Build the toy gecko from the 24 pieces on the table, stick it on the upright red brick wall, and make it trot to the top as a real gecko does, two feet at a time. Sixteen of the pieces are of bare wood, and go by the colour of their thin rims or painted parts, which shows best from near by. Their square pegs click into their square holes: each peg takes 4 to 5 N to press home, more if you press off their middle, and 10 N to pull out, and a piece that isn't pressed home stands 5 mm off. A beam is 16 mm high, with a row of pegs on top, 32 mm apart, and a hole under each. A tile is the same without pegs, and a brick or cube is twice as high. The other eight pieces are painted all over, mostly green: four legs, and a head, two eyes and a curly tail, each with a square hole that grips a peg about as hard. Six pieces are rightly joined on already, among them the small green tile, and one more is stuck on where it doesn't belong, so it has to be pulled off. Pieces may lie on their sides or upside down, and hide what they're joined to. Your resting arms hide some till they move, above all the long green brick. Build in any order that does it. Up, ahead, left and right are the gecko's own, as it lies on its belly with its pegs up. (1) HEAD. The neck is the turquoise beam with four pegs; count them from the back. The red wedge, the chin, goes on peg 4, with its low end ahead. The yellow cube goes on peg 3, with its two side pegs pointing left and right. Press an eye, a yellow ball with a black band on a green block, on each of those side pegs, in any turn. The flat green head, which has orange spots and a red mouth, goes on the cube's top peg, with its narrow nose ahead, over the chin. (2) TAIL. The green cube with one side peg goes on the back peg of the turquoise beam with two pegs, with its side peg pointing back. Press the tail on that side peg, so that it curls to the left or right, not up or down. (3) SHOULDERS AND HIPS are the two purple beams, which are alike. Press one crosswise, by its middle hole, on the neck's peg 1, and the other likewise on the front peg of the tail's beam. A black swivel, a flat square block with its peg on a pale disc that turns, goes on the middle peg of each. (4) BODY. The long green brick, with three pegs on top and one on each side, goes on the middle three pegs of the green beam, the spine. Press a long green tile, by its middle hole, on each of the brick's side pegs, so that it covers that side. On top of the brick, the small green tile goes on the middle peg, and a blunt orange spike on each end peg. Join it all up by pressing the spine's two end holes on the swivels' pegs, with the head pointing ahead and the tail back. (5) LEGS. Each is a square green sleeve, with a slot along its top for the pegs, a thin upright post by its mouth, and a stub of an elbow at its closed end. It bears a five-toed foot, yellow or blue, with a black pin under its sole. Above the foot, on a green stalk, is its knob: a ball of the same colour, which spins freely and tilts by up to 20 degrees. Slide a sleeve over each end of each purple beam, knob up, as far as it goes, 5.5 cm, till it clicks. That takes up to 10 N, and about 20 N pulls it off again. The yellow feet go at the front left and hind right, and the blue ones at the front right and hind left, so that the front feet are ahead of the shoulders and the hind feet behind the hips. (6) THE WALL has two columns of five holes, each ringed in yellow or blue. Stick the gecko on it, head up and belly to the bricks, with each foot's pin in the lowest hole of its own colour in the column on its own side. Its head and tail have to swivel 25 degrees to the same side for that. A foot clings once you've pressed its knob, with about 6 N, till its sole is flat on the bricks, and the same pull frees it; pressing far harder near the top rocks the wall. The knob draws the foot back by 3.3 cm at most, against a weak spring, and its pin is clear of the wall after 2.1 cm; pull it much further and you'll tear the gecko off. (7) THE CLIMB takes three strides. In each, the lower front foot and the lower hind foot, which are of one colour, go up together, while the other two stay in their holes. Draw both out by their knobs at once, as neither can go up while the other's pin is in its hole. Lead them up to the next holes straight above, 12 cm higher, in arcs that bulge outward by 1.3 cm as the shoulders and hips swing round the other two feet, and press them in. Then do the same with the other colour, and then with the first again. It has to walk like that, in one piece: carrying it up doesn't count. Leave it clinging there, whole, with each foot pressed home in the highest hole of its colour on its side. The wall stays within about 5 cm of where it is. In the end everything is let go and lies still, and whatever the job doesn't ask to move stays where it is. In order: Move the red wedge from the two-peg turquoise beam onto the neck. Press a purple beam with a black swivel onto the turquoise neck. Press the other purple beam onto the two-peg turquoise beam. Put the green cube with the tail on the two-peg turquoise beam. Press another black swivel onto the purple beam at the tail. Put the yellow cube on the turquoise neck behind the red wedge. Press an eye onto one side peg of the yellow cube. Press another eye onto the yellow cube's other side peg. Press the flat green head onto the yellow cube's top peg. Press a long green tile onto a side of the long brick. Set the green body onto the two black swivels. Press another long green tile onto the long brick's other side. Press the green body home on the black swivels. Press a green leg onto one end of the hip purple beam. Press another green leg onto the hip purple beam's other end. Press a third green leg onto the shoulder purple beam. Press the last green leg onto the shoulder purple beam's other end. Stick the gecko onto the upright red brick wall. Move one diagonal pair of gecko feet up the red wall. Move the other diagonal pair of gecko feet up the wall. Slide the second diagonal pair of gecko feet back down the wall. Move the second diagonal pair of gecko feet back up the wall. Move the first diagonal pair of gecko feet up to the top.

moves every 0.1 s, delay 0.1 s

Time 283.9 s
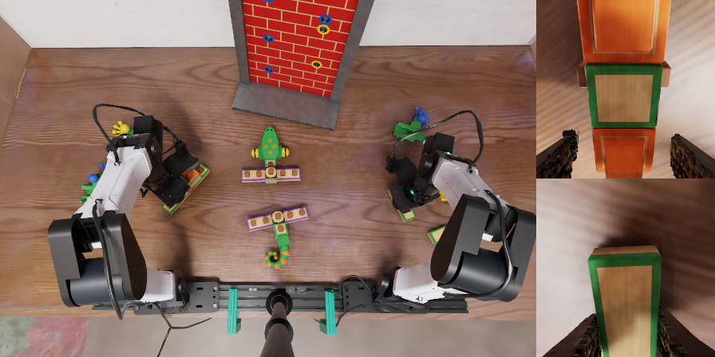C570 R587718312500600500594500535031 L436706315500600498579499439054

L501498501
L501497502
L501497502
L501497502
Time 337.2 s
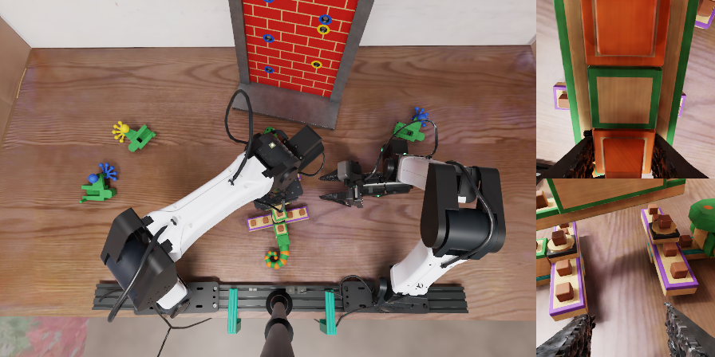C570 R531702317406535504504500600043 L503686306503600505596496529031

L496504499
L496504499
L496504499
L496504499
L496503499
L497503499
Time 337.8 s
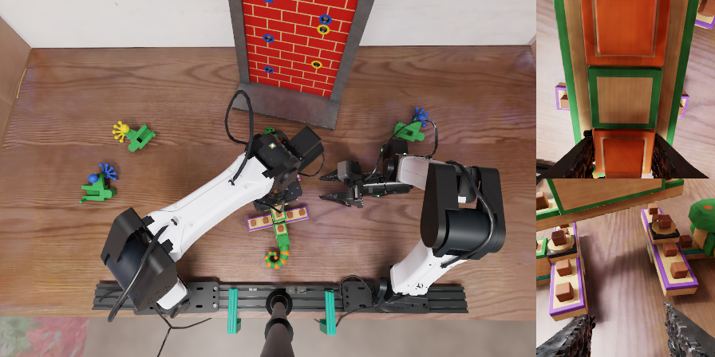C570 R531702317406535504504500600043 L502687306502600505596497529031

L498502499
L498502499
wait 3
L501503502
L503505505
L503505505501500501490
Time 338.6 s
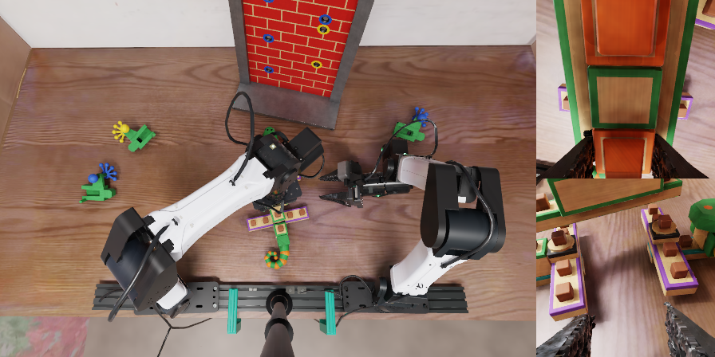C570 R531702317406535504504500600043 L502688306500600505596498529031

L502505504
L501504502500500501490
L500505501
L500506500498500502490
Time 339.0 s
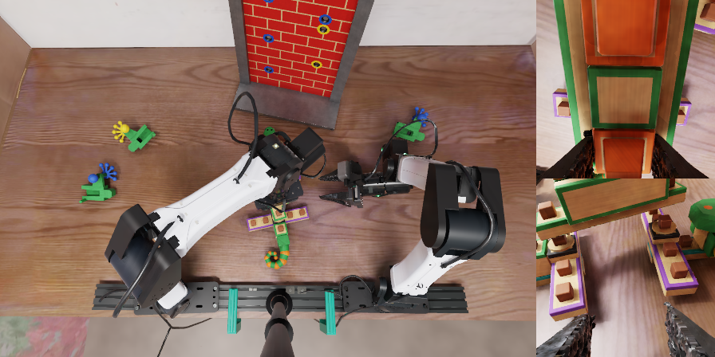C570 R531702317406535504504500600043 L502689307500600505596499529031

L500507500
L500507500498500502490
L500506500
L500506500498500502490
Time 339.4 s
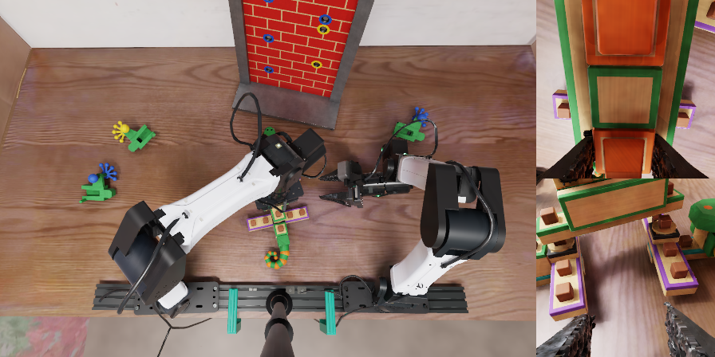C570 R531702317406535504504500600043 L502691307498600504596501529031

L500505500
L500502500
L500502500
L500502500
L500502500
L500502500
L500502500
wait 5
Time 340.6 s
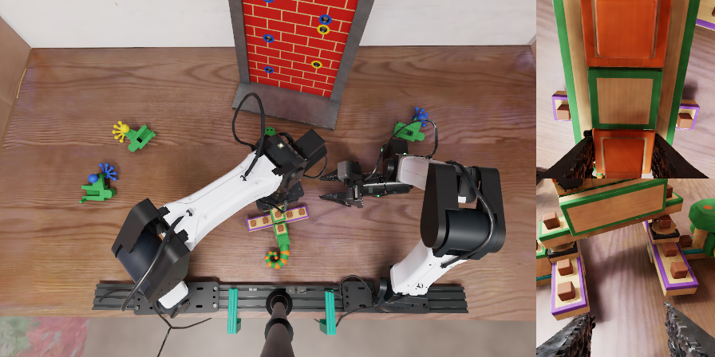C570 R531702317406535504504500600043 L502692307497600503596502528031

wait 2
L499501499500497500490
L499501499500494499490
L498501499500492498490
L497501498500490497490
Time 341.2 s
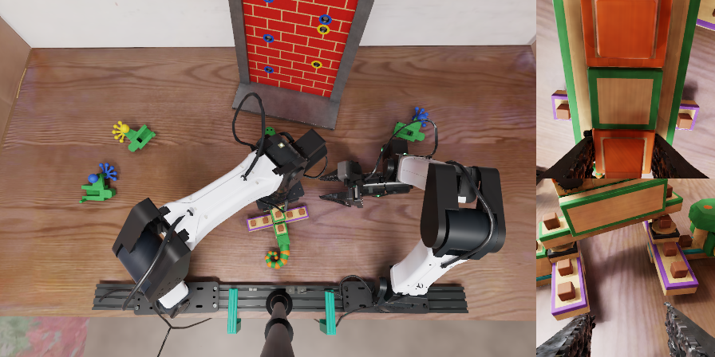C570 R531702317406535504504500600043 L503692307497600503595502530031

L496501498498491497490
L495502499497493498490
L494503499496495498490
L494503500495495497490
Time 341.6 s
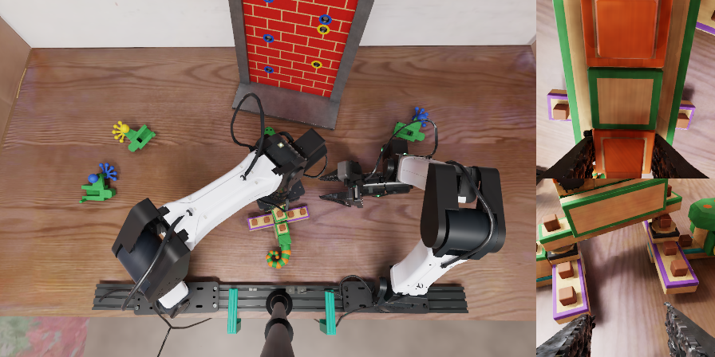C570 R531702317406535504504500600043 L503692307498600503594501534031

L494504500495496498490
L494506499496496499490
L492511499496497501490
L489515499496497503490
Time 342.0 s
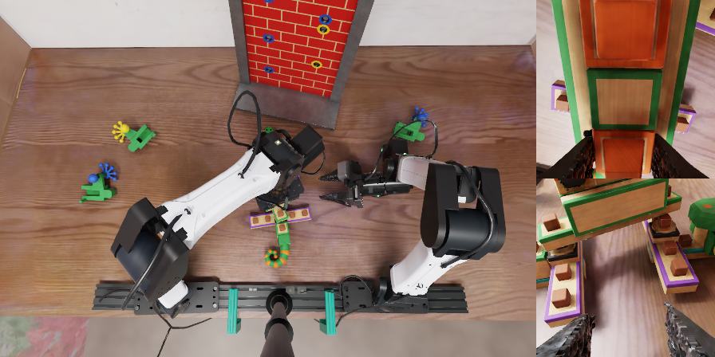C570 R531702317406535504504500600043 L503691307501600501594499535031

L487519498496497505490
L485524497495497507490
L485524497495497507490
L485523497495498507490
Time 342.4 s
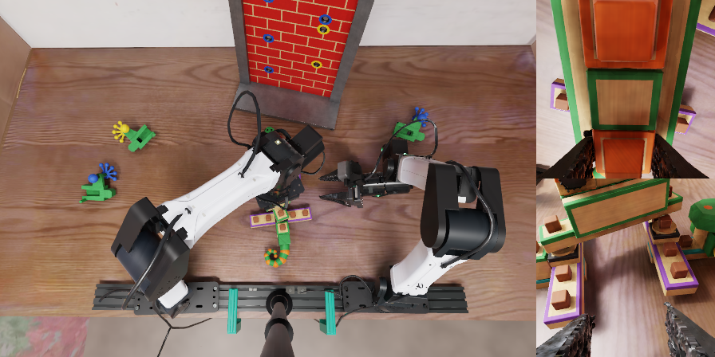C570 R531702317406535504504500600043 L503692307501600501594499535031

L485523497496497507490
L487518497496497505490
L489514497496498504490
L491510498497498502490
L493506498497498500490
L493506498497498500490
L493506498497498501490
L492506498497497501490
L492506499498498501490
L492506498498498501490
L492506498497498501490
L492507498497498501490
L492506498497498501490
L492506498498498501490
L492506498498498501490
L492507498498498501490
L492507498497498501490
L492506498497498501490
L494505499498495500490
L496503500499492500490
L497501500499490500490
L498499501500488499490
L498500499498490499490
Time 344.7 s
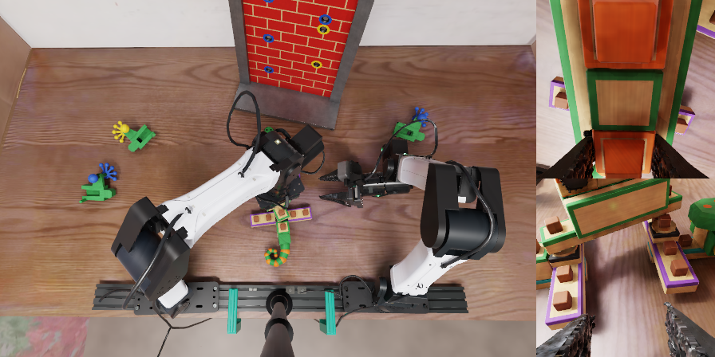C570 R531702317406535504504500600043 L504692308502600501592498540031

L497501498497492499490
L496502497496493500490
L496503496495494500490
L496504496494495499490
